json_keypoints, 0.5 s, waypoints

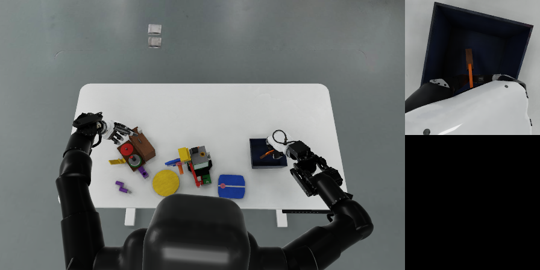R 435 -310 53, -8 26 -96, 98 22 -2, 2, tips -20 122 198, -21 153 218, -32 110 174, -53 115 167, -72 125 156. L 501 245 127, 4 -87 -50, 56 44 -71, 46, tips 30 108 190, 32 188 200, 39 126 149, 60 131 142, 82 135 135. Camera 15 -40 1221, 40 1 -92, -2 -100 -2
{"right": {"points": [443.9, -341.0, 168.9, 423.8, -312.7, 53.5, 445.4, -307.9, 53.1], "thumb": [-19.8, 122.1, 197.9], "index": [-20.7, 153.4, 218.4], "middle": [-31.6, 109.7, 174.0], "ring": [-52.9, 115.2, 167.1], "little": [-72.0, 125.0, 156.4]}, "left": {"points": [496.1, 348.8, 187.4, 519.7, 259.4, 104.1, 482.8, 230.6, 150.9], "thumb": [29.6, 107.9, 189.9], "index": [31.8, 188.1, 199.5], "middle": [38.7, 126.3, 148.5], "ring": [60.3, 130.7, 141.8], "little": [81.5, 134.5, 135.4]}}

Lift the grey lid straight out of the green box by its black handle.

{"right": {"points": [443.7, -340.8, 168.6, 411.5, -315.1, 53.5, 457.3, -304.9, 52.5], "thumb": [-19.4, 119.2, 199.5], "index": [-19.9, 165.5, 220.0]}, "left": {"points": [496.1, 349.0, 187.3, 520.7, 260.4, 102.5, 481.5, 229.8, 152.2], "thumb": [29.7, 108.7, 189.9], "index": [31.9, 187.3, 199.7]}}
